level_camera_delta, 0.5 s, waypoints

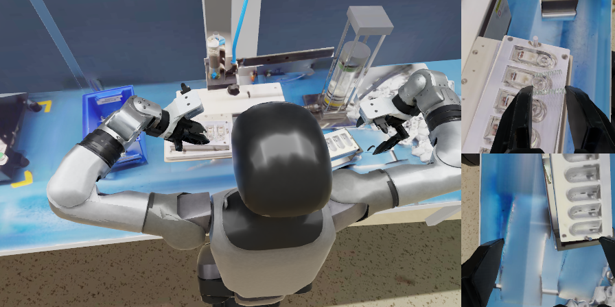R 335 586 420, -30 95 -8, -22 1 97, 81. L -60 549 399, 70 69 18, 27 -2 -96, 25. Camera 740, 0 84 54, 100 0 0

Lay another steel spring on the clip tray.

R500500500500500500501 L499499502500499500498
